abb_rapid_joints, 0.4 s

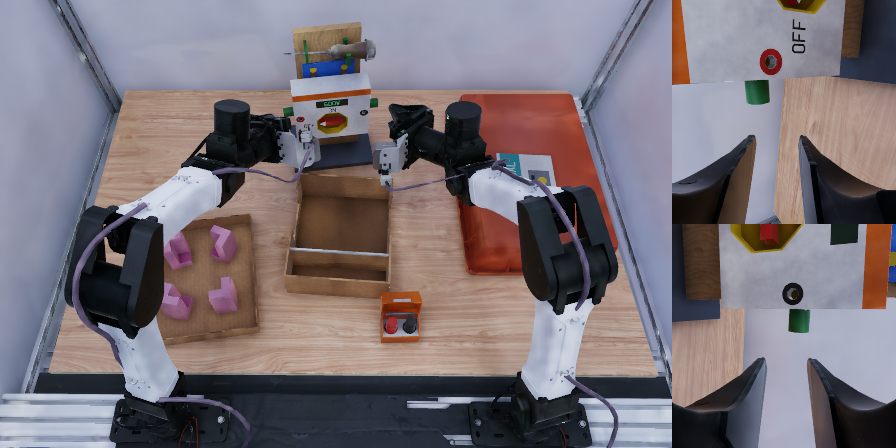R joints 16 114 73 25 -35 -88, 539 -87 174, 61 76 -23, 30 5 95, 31. L joints -17 104 71 7 13 76, 520 151 173, 78 -46 -43, -52 -9 -85, 32. Camera -164 10 947, 51 2 -86, 1 -100 -1
T_ROB_R: MoveAbsJ [15.8,114.3,73.3,24.9,-34.5,-87.9], vmax, fine, tool0;
T_ROB_R: g_MoveTo 31.2;
T_ROB_L: MoveAbsJ [-16.6,104.0,71.2,7.1,13.1,76.4], vmax, fine, tool0;
T_ROB_L: g_MoveTo 31.6;

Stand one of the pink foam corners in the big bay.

T_ROB_R: MoveAbsJ [14.3,113.4,71.8,28.1,-34.0,-88.4], vmax, fine, tool0;
T_ROB_R: g_MoveTo 31.5;
T_ROB_L: MoveAbsJ [-10.0,93.4,68.0,-10.6,20.5,75.5], vmax, fine, tool0;
T_ROB_L: g_MoveTo 37.0;
